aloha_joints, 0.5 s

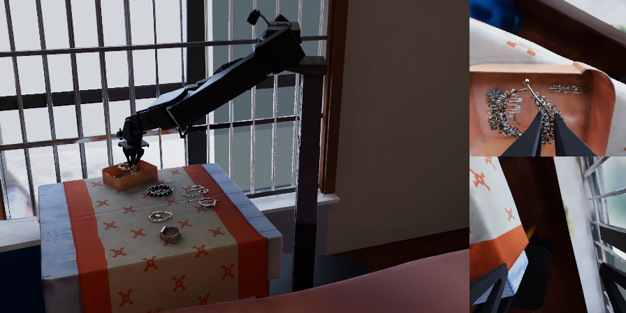R joints -39 44 67 -103 -58 -44 70, 517 -233 110, 20 2 -98, 17 -99 1, 98. L joints 58 -3 -83 41 61 0 -61, 673 15 52, 15 -6 -99, -67 -74 -6, 11. Torso joints 40. Base. Camera 125 1924 795, 7 -94 -34, -100 -8 0
[1.020, -0.051, -1.448, 0.714, 1.065, -0.002, -1.064, 0.11, -0.677, 0.774, 1.166, -1.806, -1.017, -0.769, 1.216, 0.98, 0.040, 0.000, 0.000, 0.000]

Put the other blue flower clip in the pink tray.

[1.005, -0.021, -1.455, 0.637, 1.061, -0.031, -1.028, 0.04, -0.677, 0.774, 1.166, -1.806, -1.017, -0.769, 1.216, 1.00, 0.040, 0.000, 0.000, 0.000]
